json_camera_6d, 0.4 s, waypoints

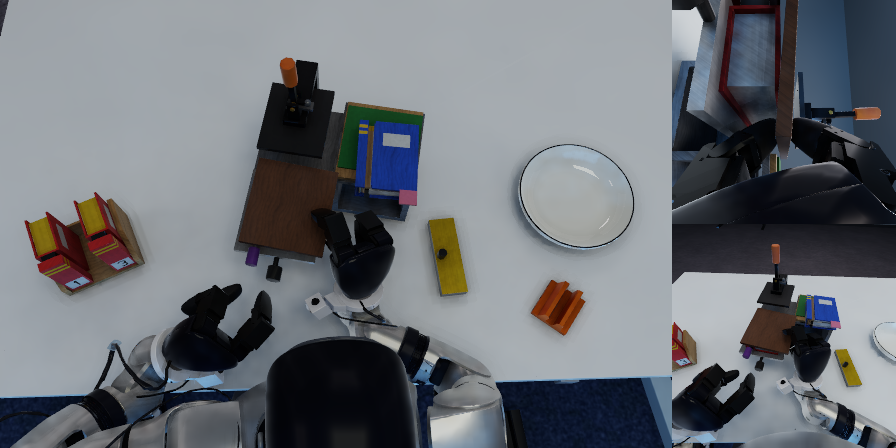R -21 -16 767, -54 -79 29, 1 -35 -94, 7, tips -11 78 126, -11 93 124, -49 43 59. L -116 95 749, 46 -71 53, 83 13 -55, 37, tips 9 58 127, 10 104 134, 46 40 57. Camera 849, 0 -36 -93
{"right": {"position": [-0.021, -0.016, 0.767], "rotation": [-0.843, 0.500, -0.198, 0.011, -0.352, -0.936], "gripper": 0.007, "thumb": [-0.011, 0.078, 0.126], "index": [-0.011, 0.093, 0.124], "middle": [-0.049, 0.043, 0.059]}, "left": {"position": [-0.116, 0.095, 0.749], "rotation": [-0.325, -0.689, -0.648, 0.826, 0.128, -0.550], "gripper": 0.037, "thumb": [0.009, 0.058, 0.127], "index": [0.010, 0.104, 0.134], "middle": [0.046, 0.040, 0.057]}}

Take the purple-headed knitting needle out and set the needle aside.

{"right": {"position": [-0.018, -0.022, 0.739], "rotation": [-0.845, 0.499, -0.195, 0.010, -0.349, -0.937], "gripper": 0.000, "thumb": [-0.011, 0.078, 0.126], "index": [-0.011, 0.093, 0.124], "middle": [-0.049, 0.043, 0.059]}, "left": {"position": [-0.116, 0.095, 0.749], "rotation": [-0.325, -0.689, -0.648, 0.826, 0.127, -0.550], "gripper": 0.042, "thumb": [0.008, 0.059, 0.127], "index": [0.010, 0.104, 0.134], "middle": [0.046, 0.040, 0.057]}}
